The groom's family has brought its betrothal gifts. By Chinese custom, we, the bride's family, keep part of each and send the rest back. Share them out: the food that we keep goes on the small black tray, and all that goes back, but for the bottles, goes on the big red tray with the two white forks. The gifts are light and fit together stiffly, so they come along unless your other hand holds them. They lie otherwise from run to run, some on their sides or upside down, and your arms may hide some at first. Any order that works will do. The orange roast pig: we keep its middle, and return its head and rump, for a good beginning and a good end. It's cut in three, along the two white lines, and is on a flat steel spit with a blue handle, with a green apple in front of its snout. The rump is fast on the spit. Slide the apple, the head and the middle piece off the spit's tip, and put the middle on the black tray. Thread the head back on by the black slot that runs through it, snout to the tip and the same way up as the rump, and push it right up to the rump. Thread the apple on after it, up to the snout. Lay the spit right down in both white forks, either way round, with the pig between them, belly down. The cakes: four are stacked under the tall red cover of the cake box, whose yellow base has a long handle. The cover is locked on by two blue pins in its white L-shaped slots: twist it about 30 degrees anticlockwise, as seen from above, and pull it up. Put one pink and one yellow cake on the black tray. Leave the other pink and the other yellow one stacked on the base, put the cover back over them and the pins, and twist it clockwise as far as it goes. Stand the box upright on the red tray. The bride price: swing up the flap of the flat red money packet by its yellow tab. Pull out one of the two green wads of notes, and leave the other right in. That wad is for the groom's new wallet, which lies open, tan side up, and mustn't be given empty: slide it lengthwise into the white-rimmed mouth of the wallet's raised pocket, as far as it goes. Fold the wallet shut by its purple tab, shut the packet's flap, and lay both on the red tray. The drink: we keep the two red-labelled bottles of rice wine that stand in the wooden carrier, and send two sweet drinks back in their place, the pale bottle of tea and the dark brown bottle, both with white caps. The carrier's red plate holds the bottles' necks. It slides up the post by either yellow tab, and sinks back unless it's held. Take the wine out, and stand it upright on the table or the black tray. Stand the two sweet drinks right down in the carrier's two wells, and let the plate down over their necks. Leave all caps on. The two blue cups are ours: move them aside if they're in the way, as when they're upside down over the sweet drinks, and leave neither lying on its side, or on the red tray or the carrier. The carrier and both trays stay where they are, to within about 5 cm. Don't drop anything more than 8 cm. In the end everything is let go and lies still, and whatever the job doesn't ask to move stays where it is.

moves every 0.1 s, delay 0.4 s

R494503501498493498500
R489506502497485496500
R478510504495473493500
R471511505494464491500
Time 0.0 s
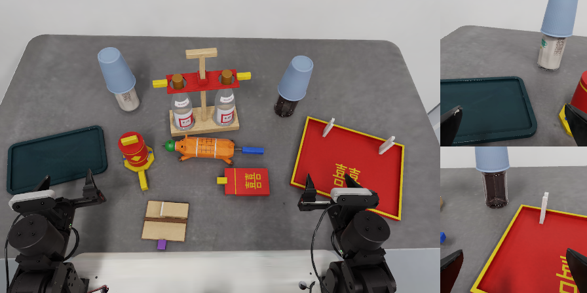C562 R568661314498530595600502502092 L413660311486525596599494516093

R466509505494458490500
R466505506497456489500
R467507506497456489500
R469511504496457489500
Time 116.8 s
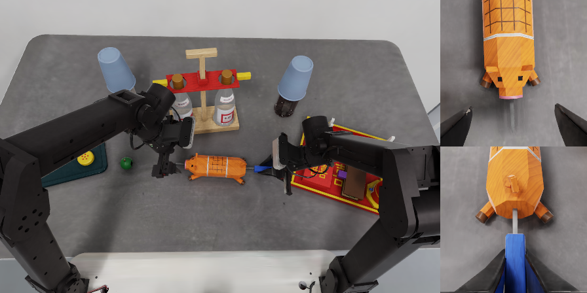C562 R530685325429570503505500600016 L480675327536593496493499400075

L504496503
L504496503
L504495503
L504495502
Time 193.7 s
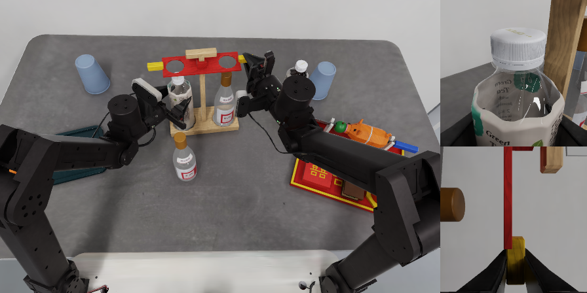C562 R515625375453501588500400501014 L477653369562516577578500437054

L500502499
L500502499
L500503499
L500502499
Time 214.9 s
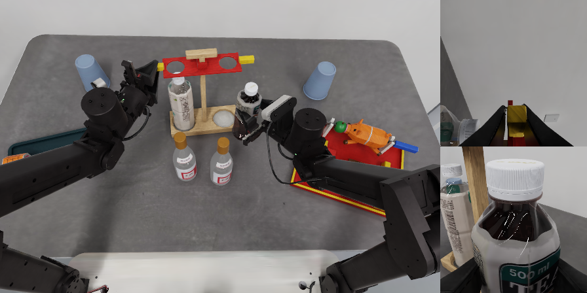C562 R517648357435518573575501566049 L464625367537500593500400501014

hold
R495502509
R489503517
R483504524
R480505525
R479503526
R479503525
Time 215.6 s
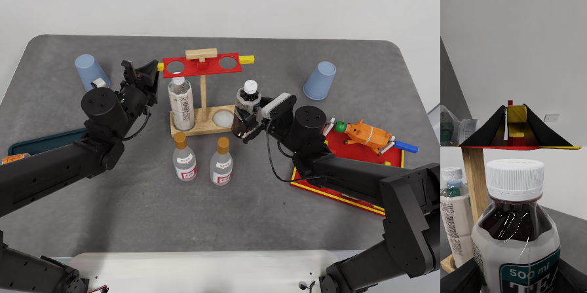C562 R515647360434518573574500567049 L464625367537500593500400501014

R483504520
R487505516
R494505509
R498504504
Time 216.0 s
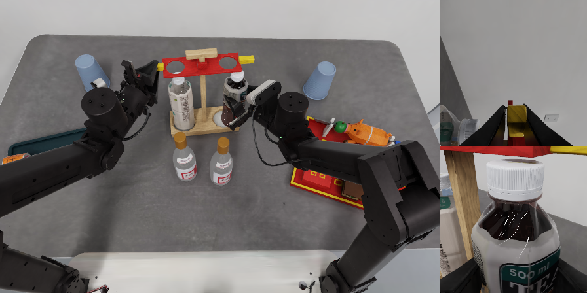C562 R507647369434517573574500567049 L464625367537500593500400501014

R500510502
R500516502
R500519502
R500519500
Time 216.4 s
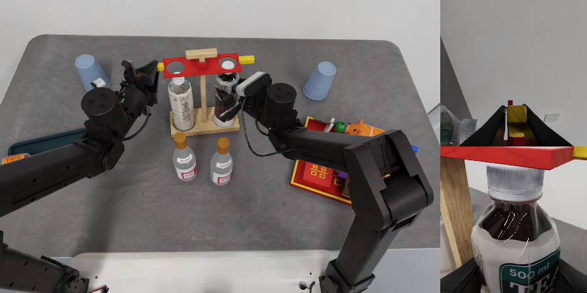C562 R503648372434518573574500567049 L464625367537500593500400501014

R500515500
R499512499
R500510499
R500510499
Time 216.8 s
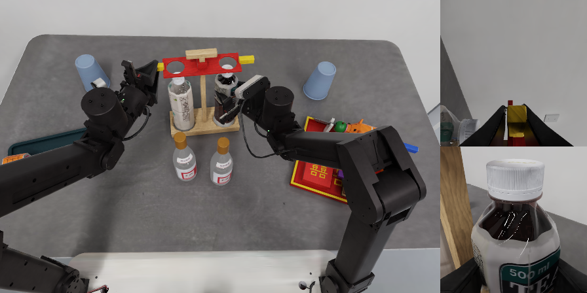C562 R503652373434518573574500567049 L464625367537500593500400500014

R501510499
R501510499
R501510499
R501511499
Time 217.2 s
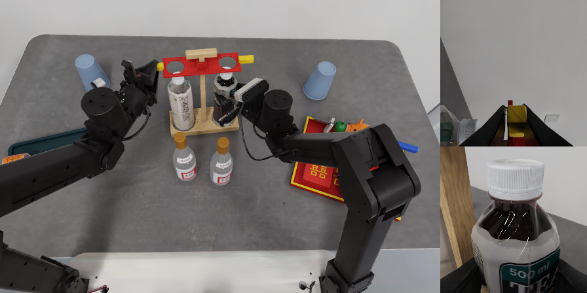C562 R503653373433516573574500568049 L464625367537500593500400500014

R500510499
R501509499
R501509499
R501509500
R501508500
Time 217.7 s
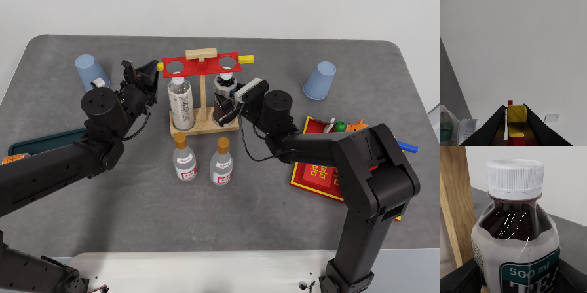C562 R503653373433516573574499567049 L464625367536500593500400500014

R501507500
R501507500
hold
hold
hold
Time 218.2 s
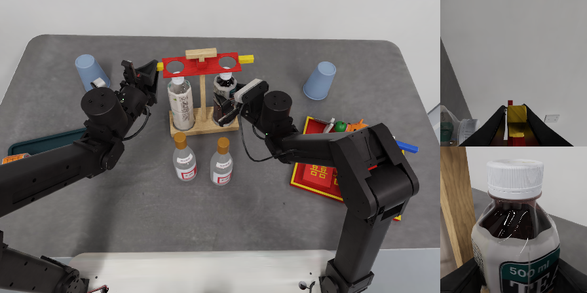C562 R502655372434518573574501567049 L464625367537500593500400500014

R501499500501500499534
R501499499501500499534
R501499499501500500528
R500501498500500501509
